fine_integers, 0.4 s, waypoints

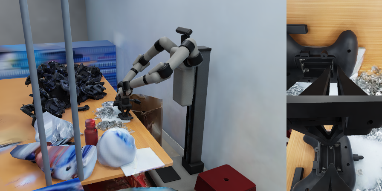R 431 -68 37, 2 84 -54, 100 -2 1, 0. L 428 -14 38, 1 -3 -100, 1 100 -3, 9. Camera 933 1689 832, -33 -88 -34, -94 35 0
43122,-6830,3691,-16339,-16086,-8980,0,42765,-1355,3847,131,31344,-462,942

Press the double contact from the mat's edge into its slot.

43076,-6932,3542,-16406,-16128,-8836,0,42485,-2317,4960,118,31319,1584,0
